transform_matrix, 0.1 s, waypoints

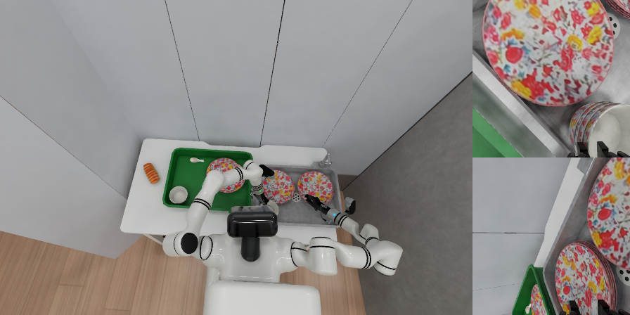R 316 -308 157, 65 62 -45, -32 -31 -90, 26. L 298 -74 105, -17 -24 -96, -63 -72 29, 16. Camera -120 48 1435, 46 3 -89, 6 -100 0
right matrix: 0.693 -0.321 0.645 0.316 -0.721 -0.309 0.620 -0.308 0.001 -0.895 -0.446 0.157; gripper: 0.026
left matrix: 0.761 -0.626 -0.169 0.298 -0.648 -0.723 -0.238 -0.074 0.027 0.291 -0.956 0.105; gripper: 0.016

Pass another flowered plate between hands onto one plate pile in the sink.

right matrix: 0.693 -0.322 0.645 0.316 -0.721 -0.309 0.620 -0.308 0.000 -0.895 -0.447 0.157; gripper: 0.028
left matrix: 0.759 -0.625 -0.180 0.300 -0.650 -0.722 -0.236 -0.069 0.018 0.297 -0.955 0.117; gripper: 0.018
